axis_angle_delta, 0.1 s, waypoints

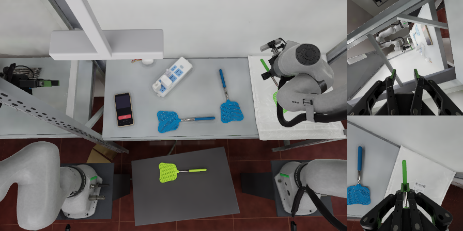R 450 -371 398, 25 -9 -96, 40 -90 19, 12. L 388 549 470, -4 -100 1, 41 -2 -91, 59. Camera 19 66 1364, 25 0 -97, -2 -100 0

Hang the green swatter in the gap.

right position: -3.2 8.0 0.7; rotation: -0.29 0.13 0.95 29.0; gripper: 0.0
left position: 0.5 -1.5 -0.2; rotation: 0.10 -0.65 0.75 2.5; gripper: 5.9
